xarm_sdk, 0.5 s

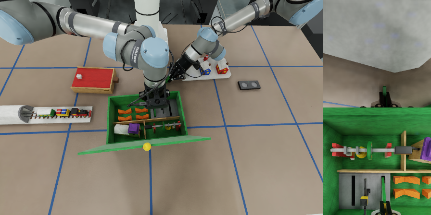R 508 19 117, 0 0 -100, 7 -100 0, 7. L 315 114 19, 28 -58 -77, 90 44 0, 6. Camera 804 7 707, -41 7 -91, 6 100 5
right.set_servo_cartesian([507.7, 19.3, 116.6, 179.8, 0.1, 3.8])
right.set_gripper_position(65)
left.set_servo_cartesian([315.3, 114.4, 19.1, 180.0, 39.8, 116.0])
left.set_gripper_position(61)

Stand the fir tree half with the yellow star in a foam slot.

right.set_servo_cartesian([507.4, 18.2, 111.3, 179.7, 0.1, 3.8])
right.set_gripper_position(2)
left.set_servo_cartesian([315.4, 114.5, 19.0, 180.0, 39.8, 116.0])
left.set_gripper_position(0)
